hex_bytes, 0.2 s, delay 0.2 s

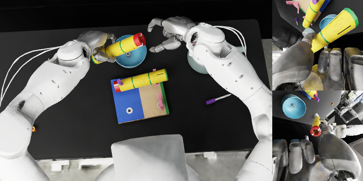R 60 999 459, -59 81 -7, 7 -4 -100, 63, tips -64 -54 201, -60 -129 200, -30 -76 98, -10 -80 92, 9 -86 81. L -90 1071 445, 44 90 -1, -8 5 100, 45, tips -49 69 195, -50 126 196, -25 80 96, -5 82 91, 13 87 82. Camera 1283, 0 96 26, 100 0 0

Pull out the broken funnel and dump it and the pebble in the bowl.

7FC7FC7FC80B80D7F84E9800800800800800800800800800800800800800800800800800800800800800A16800800800800800800800800800800800800800800800
